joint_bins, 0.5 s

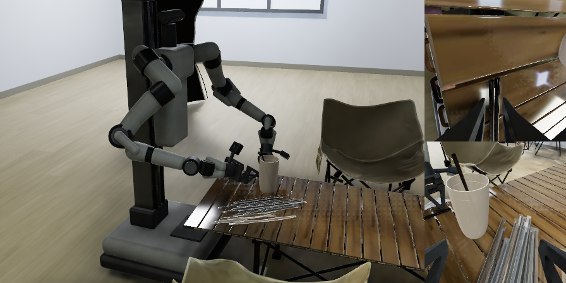R joints 35 43 2 -126 15 -3 -43, 411 -96 159, 53 81 -25, 84 -54 1, 89. L joints -4 45 -21 -86 71 59 -6, 398 210 18, 9 -54 -84, 6 -84 54, 17. Torso joints 400. Base. Camera 869 -1672 875, -34 88 -34, 93 36 0

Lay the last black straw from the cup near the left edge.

128 128 128 128 128 128 128 253 131 139 130 111 142 131 133 54 128 128 128 128
